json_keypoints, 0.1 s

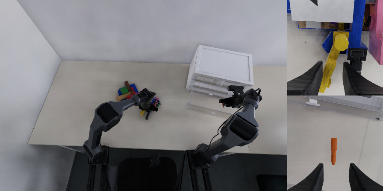R 301 -491 138, 25 0 -97, -5 -100 -1, 32. L 283 24 57, 4 3 -100, -35 -94 -5, 25. Camera -93 13 992, 46 2 -89, 3 -100 -1
{"right": {"points": [271.4, -490.8, 254.7, 302.8, -465.3, 138.7, 299.9, -517.2, 138.2]}, "left": {"points": [278.4, 20.0, 177.2, 275.3, 2.9, 56.3, 290.9, 45.1, 58.3]}}

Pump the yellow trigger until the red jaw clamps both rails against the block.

{"right": {"points": [271.3, -490.7, 254.7, 302.6, -465.3, 138.7, 299.8, -517.3, 138.3]}, "left": {"points": [271.4, 15.6, 159.4, 256.7, -22.0, 38.6, 287.1, 57.4, 40.1]}}
